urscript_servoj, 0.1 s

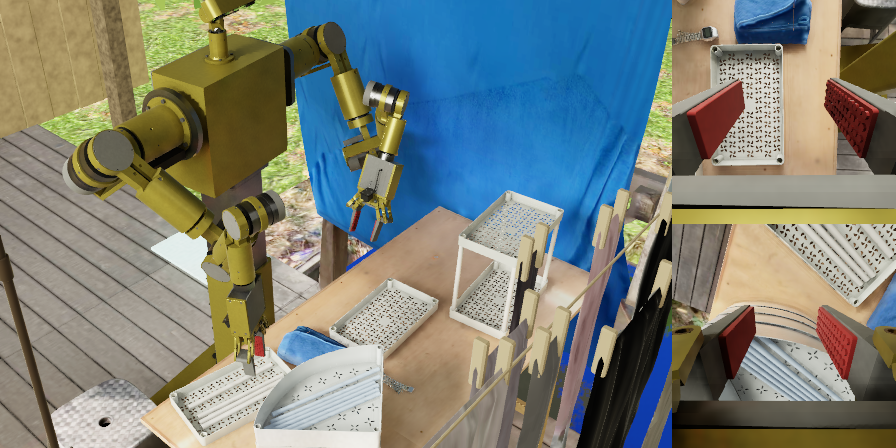R joints -51 111 -85 108 -31 -141 -35, 420 -424 255, 4 2 -100, -31 95 1, 48. L joints -119 -97 136 -119 -41 119 20, 356 99 253, -4 -41 -91, -100 8 1, 60. Camera 1217 -1297 1401, -46 68 -56, 83 56 0
servoj([-0.8864, 1.9445, -1.4763, 1.8884, -0.5445, -2.4696, -0.6046]) # right
rq_move(107) # right
servoj([-2.0804, -1.6886, 2.3779, -2.0708, -0.7090, 2.0721, 0.3467]) # left
rq_move(70) # left

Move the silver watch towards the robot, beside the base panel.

rq_move(102) # right
servoj([-2.2064, -1.7148, 2.3358, -2.0832, -0.8325, 2.1402, 0.2488]) # left
rq_move(34) # left
